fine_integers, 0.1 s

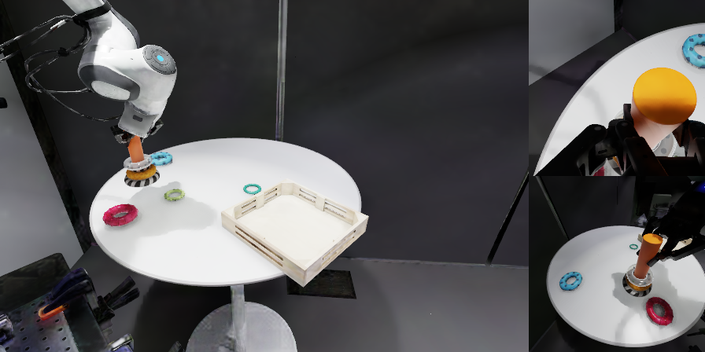R 460 354 210, -2 70 -71, 100 2 -1, 39. Camera 179 -482 529, 62 62 -48, 72 -70 1
45998,35432,20992,-17419,-17740,-7100,3922

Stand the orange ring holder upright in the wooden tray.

45630,35250,21557,-17387,-17737,-7135,3
